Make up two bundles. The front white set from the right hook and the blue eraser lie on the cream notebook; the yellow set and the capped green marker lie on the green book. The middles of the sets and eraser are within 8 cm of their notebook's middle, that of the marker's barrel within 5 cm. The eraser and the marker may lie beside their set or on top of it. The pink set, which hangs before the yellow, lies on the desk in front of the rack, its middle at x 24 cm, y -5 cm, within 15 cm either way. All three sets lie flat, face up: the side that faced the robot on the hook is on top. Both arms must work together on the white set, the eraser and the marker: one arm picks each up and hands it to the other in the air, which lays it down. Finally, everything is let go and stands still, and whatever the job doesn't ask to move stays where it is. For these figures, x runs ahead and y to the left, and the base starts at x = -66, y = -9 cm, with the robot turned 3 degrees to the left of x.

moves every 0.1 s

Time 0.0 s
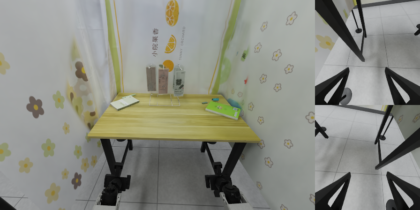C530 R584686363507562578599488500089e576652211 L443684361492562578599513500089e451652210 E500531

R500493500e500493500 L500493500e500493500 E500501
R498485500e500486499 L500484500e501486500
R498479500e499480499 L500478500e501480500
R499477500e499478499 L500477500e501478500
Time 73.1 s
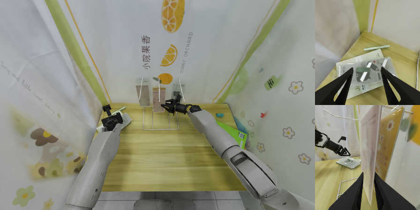C552 R506667383405499530530500595024e583634267 L424682364466567566589500546068e430646220 E500553

R500498500500500500495
R500498500500500500495
R500498500500500500495
R500498500500500500495
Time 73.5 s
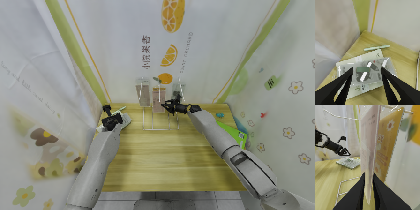C552 R506667383405499530530500595016e583634267 L424682364466567566589500546068e430646220 E500553

R500499500500500500495
R500499500500500500495
R500498500500500500495
R500498500500500500495
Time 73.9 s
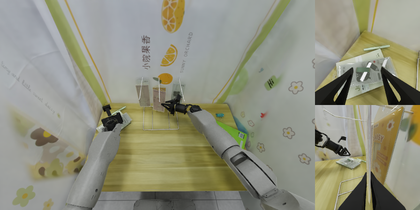C552 R506667383405500530530500595008e583634267 L424682364466567566589500546068e430646220 E500553

R500499500500500500495
R500499500500500500495
R500498500500500500495
R500498500500500500495
R500498500500500500509
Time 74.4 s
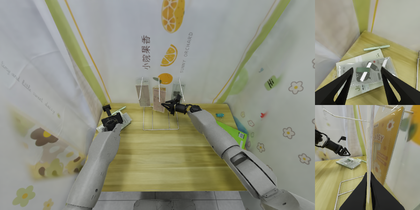C552 R506667383405500530530500595007e583634266 L424682364466567566589500546068e430646220 E500553

hold
R500498496
R500498491
R500497481
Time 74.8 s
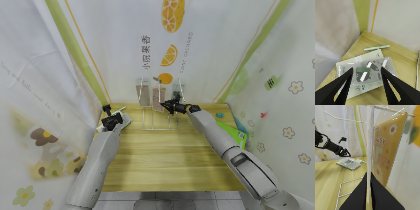C552 R505665382405499531531500595007e584635264 L424682364466567566589500546068e430646220 E500553

R501500472
R503501466
R503501466
R502499469
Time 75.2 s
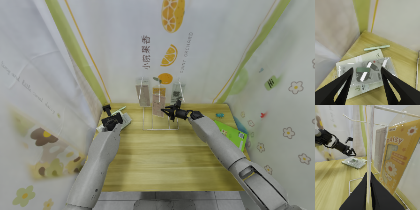C552 R505665370405499530530500595007e591639254 L424682364466567566589500546068e430646220 E500553

R502497471
R502493475
R502490477
R502493476
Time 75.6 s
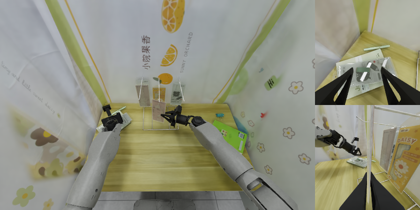C552 R505664360404500530530500596007e596641245 L424682364466567566589500546068e430646220 E500553

R502494475
R503496481
R503499486
R503499494
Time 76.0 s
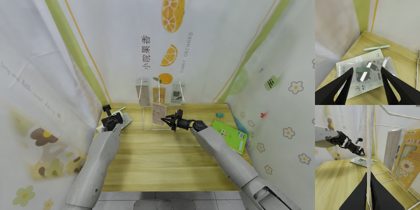C552 R505664353404500529529501596007e599642239 L424682364466567566589500546068e430646220 E500553

R502497499
R501496502
R501496502
R501495502
R502496502
R501496501
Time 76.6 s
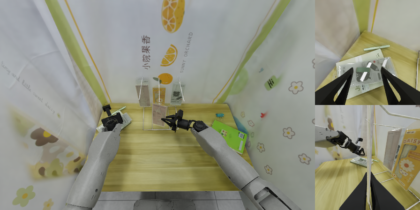C552 R506664353404500530530501596007e600642239 L424682364466567566589500546069e430646220 E500553

R500497500
R500497500
hold
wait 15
R500502495500500500490
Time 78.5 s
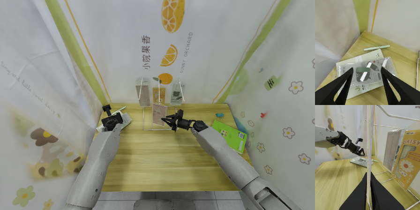C552 R506663353404499530530500596007e600642238 L424682364466567566589500546069e430646220 E500553

R500504491
R501510480498501502494
R501517469496501503494
R503519460488504511494
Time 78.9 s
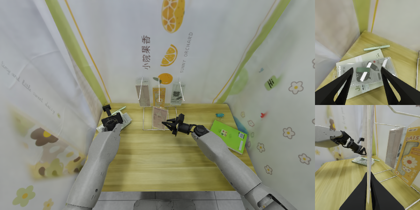C552 R507666346405497532531505595007e601643231 L424682364466567566589500546069e430646220 E500553

R505517458482507517494
R505518456478508520494
R502517456479507520494
R498510469486504513494
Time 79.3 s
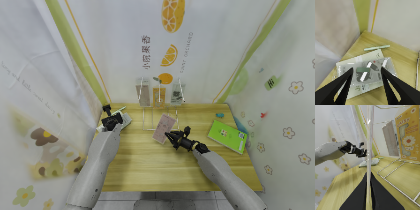C552 R510673331412484544536538585007e599646213 L424682364466567566589500546069e430646220 E500553

R497510472484505511494
R500508474479508514494
R499509473475509514494
R492517468473507512494
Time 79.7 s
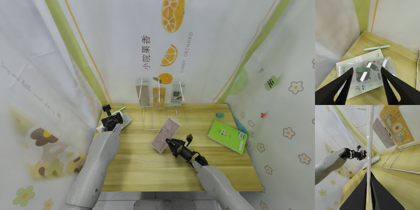C552 R512675325420484558537563569007e596646200 L424682364466567566589500546069e430646220 E500553

R489515472473505509494e480496458
R490510480474505507494e479496464
R490507488474505505494
R487506489473504504494
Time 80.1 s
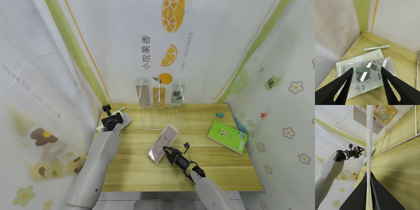C552 R508684316426506567535589531007e588645184 L424682364466567566589500546069e430646220 E500553

R486507490473504503494
R487507492473504503494
R487506493476503503494
R487506493479502503494
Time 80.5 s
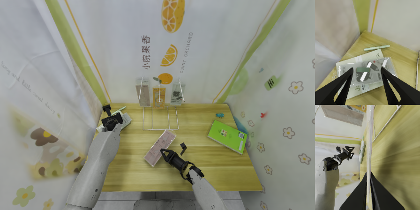C552 R504688313430530565534594494007e579645179 L424682364466567566589500546069e430646220 E500553

R488512494481502503494
R489518495481503502494e466499498
R492520497489502502494e476499501
R493520498496501502494
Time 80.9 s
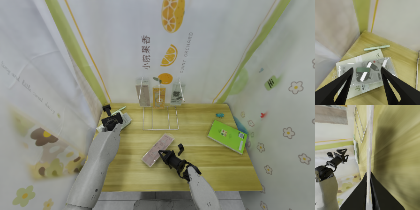C552 R501695312431540560531592474007e569645179 L424682364466567566589500546069e430646220 E500553

R496517497
R499513498
R499505500
hold
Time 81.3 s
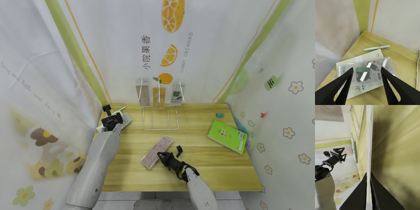C552 R501698311430540559530592474007e569646179 L424682364466567566589500546069e430646220 E500553

R499502498
R499502498
R500501499
R500501499
R500501498 L501498500
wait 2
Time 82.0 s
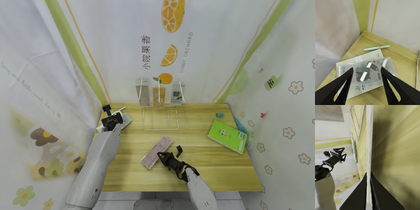C552 R501698312430540559530592474007e569646179 L424682364466567566589500546069e430646220 E500553

R500500500500500500528
R500500499500500500528
R500499500500500500522
R500495502
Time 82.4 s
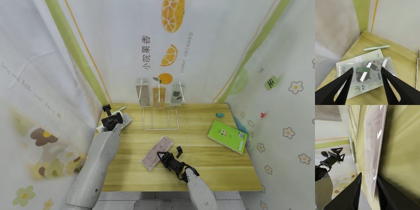C552 R501700311431541559531591473033e569646179 L424682364466567566589500546069e430646220 E500553

R499495501
R499496500
R500496501
R501497500498500497500
R503498498495500494500
R506498494490500488500
